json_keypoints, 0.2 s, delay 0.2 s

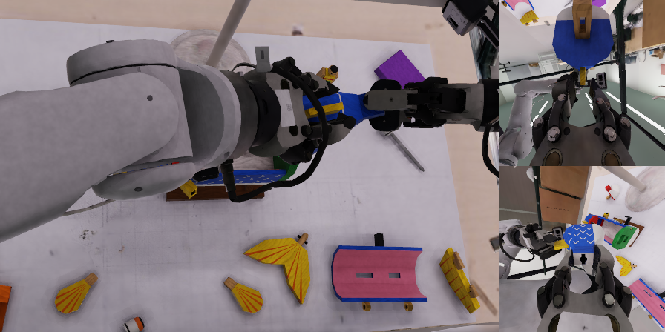R 375 -118 299, 17 88 -44, 25 -47 -85, 37. L 353 -45 338, 24 -84 -48, 97 18 18, 21. Camera 147 199 852, 26 -28 -92, -8 -96 27
{"right": {"points": [354.2, -223.8, 351.5, 368.1, -104.5, 323.5, 382.2, -131.2, 275.0]}, "left": {"points": [323.4, 56.0, 395.0, 372.6, -41.6, 341.4, 332.6, -49.0, 334.0]}}

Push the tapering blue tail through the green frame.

{"right": {"points": [354.0, -223.7, 351.3, 372.4, -113.1, 307.5, 377.3, -122.4, 290.5]}, "left": {"points": [325.5, 45.4, 389.5, 373.4, -52.5, 335.7, 335.9, -59.4, 328.8]}}
